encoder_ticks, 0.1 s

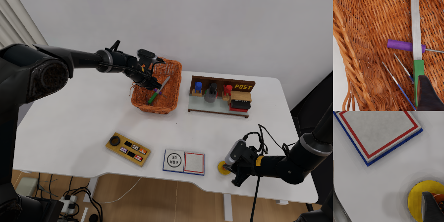R joints -9 127 -18 -49 -40 -24, 215 -234 51, 25 45 -86, 86 -51 -1, 19. L joints -23 133 -91 -1 20 0, 500 84 119, 45 -21 -87, -42 -91 0, 25. Camera -1 -35 681, 55 6 -83, 10 -99 0
1950,3488,1840,1487,1589,1774,19,1787,3563,1011,2032,2271,2051,25

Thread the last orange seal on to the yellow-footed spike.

1963,3524,1836,1540,1565,1727,12,1787,3563,1011,2032,2271,2051,25
